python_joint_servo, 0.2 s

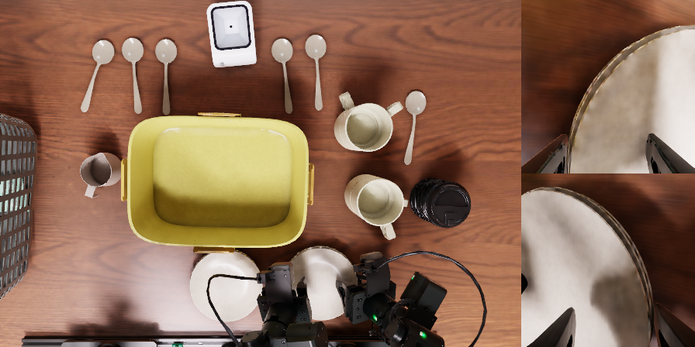R joints -29 71 24 -44 -28 -34, 161 -251 41, 20 41 -89, 13 -91 -39, 47. L joints -75 111 60 -15 -16 -81, 154 -137 25, 37 -29 -88, 10 -93 35, 46. Camera 458 -52 1018, -7 -1 -100, 1 -100 1
right.servo_j([-0.503, 1.241, 0.424, -0.768, -0.484, -0.586])
right.gripper.move(0.047)
left.servo_j([-1.308, 1.937, 1.046, -0.258, -0.278, -1.417])
left.gripper.move(0.046)

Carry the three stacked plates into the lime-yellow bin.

right.servo_j([-0.493, 1.127, 0.605, -1.040, -0.573, -0.583])
right.gripper.move(0.046)
left.servo_j([-1.309, 1.795, 1.180, -0.402, -0.239, -1.399])
